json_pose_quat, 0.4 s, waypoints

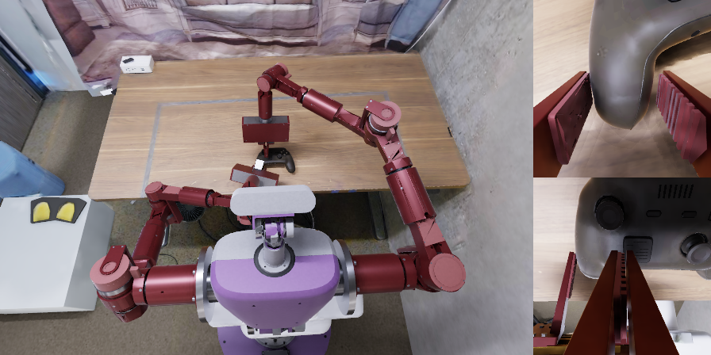R 488 -1 79, -24 1 -97, -2 -100 -1, 0. L 449 30 24, 66 -11 -74, -29 -95 -11, 40. Camera -112 17 1037, 46 -1 -89, -5 -100 -1
{"right": {"position": [0.488, -0.001, 0.079], "rotation": [0.005, -0.993, 0.012, 0.121], "gripper": 0.000}, "left": {"position": [0.449, 0.030, 0.024], "rotation": [0.001, 0.920, -0.157, 0.360], "gripper": 0.040}}

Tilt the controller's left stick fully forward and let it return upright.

{"right": {"position": [0.492, 0.007, 0.071], "rotation": [0.004, -0.992, 0.012, 0.125]}, "left": {"gripper": 0.000}}
